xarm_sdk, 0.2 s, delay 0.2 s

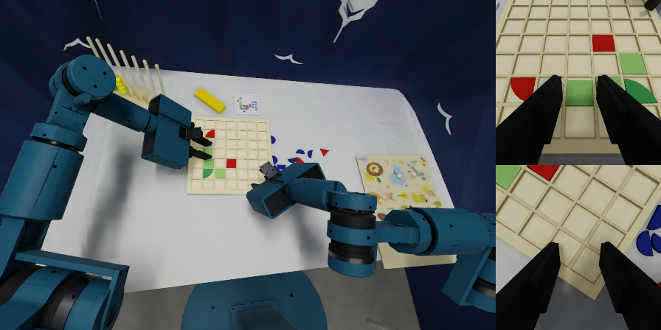R 419 4 20, 38 20 -90, 46 -89 -1, 35. L 520 139 23, -6 -68 -73, -100 9 0, 30. Camera 255 131 583, 35 -16 -92, -12 -99 12
right.set_servo_cartesian([418.8, 4.5, 19.9, -179.7, -25.3, 27.6])
right.set_gripper_position(410)
left.set_servo_cartesian([519.9, 139.3, 23.1, -179.8, -42.8, -95.4])
left.set_gripper_position(357)

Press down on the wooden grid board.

right.set_servo_cartesian([418.7, 4.4, 20.0, -179.7, -25.2, 27.6])
right.set_gripper_position(405)
left.set_gripper_position(444)
